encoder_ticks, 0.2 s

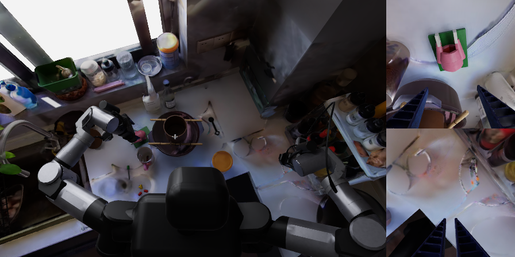R joints -70 -127 79 -128 -97 54 -48, 249 -449 203, 24 -9 -97, -34 -94 0, 16. L joints -50 73 -41 -94 89 71 -53, 427 266 125, 14 -22 -96, 91 41 3, 79. Camera 31 -7 1263, 34 -1 -94, 0 -100 2
1252,598,2946,591,942,2666,1499,16,1481,2875,1576,982,3063,2861,1444,79

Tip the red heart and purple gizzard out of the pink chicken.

1252,598,2946,591,942,2666,1499,16,1505,2859,1563,993,3035,2826,1360,78
